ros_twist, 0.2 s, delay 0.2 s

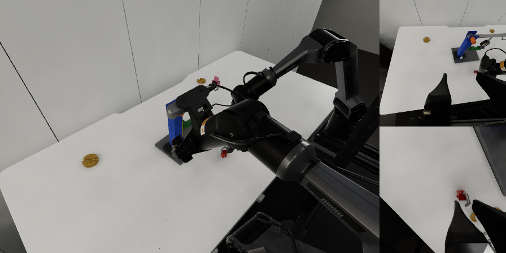R 253 23 50, 6 10 -99, 85 -53 -1, 29. L 222 257 291, 64 -9 -76, -9 -99 3, 68. Camera -30 517 686, 50 -52 -69, -72 -69 0

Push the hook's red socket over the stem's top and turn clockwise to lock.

right_twist: {linear: {x: -0.001, y: 0.000, z: -0.007}, angular: {x: -0.01, y: -0.01, z: 0.01}}
right_gripper: {position: 0.030}
left_twist: {linear: {x: 0.000, y: 0.000, z: 0.000}, angular: {x: 0.00, y: 0.00, z: 0.00}}
left_gripper: {position: 0.068}
